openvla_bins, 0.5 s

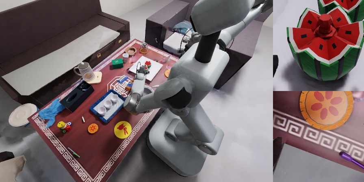R 432 -296 1197, -17 51 84, 27 -80 54, 98. L 81 -237 1339, 15 -39 91, 98 16 -9, 93. Camera 1035, 0 -56 -83

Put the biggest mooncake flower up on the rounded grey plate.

130 127 128 129 142 151 250 124 133 102 128 128 128 238
